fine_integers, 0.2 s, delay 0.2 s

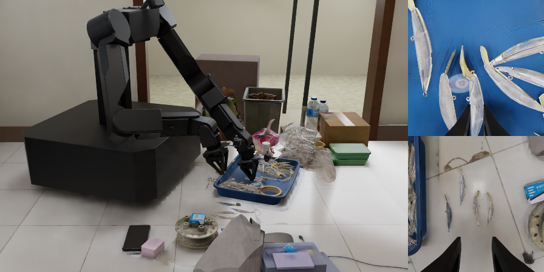R 439 -189 177, 35 1 -94, 1 -100 -1, 30. L 479 118 17, 26 -3 -97, -10 -100 0, 12. Camera 904 -1666 876, -32 88 -34, 94 34 0
43901,-18889,17696,-30823,-59,-5632,3005,47872,11833,1697,30982,-1509,4098,1194

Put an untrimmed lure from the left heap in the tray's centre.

43904,-18888,17697,-30809,-46,-5624,3048,47872,11782,1707,30970,-1635,4101,2280
